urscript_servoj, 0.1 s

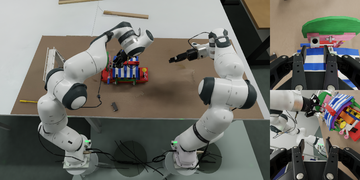R joints 19 8 -38 -117 67 68 -66, 469 -255 278, -23 96 -18, 42 -7 -90, 52. L joints -30 19 -20 -87 33 76 -138, 474 119 224, 0 63 -78, 100 -1 0, 40. Camera -189 -7 1126, 46 -1 -89, 0 -100 2
servoj([0.3318, 0.1427, -0.6673, -2.0379, 1.1780, 1.1945, -1.1443]) # right
rq_move(104) # right
servoj([-0.5180, 0.3259, -0.3449, -1.5226, 0.5678, 1.3242, -2.4066]) # left
rq_move(139) # left

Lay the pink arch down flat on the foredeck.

servoj([-0.4999, 0.3081, -0.3440, -1.5726, 0.5657, 1.3594, -2.4073]) # left
rq_move(140) # left
